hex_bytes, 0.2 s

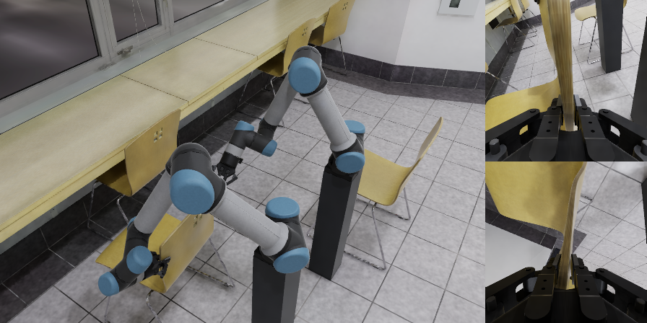R -108 1207 1349, -42 73 -54, 90 29 -32, 13. L -297 1283 1027, 47 47 75, 73 27 -63, 11. Camera 1249, 0 62 78, 100 0 0

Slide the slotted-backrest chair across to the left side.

8668277A17E97F57E5FFF85080A87E800800800FE9
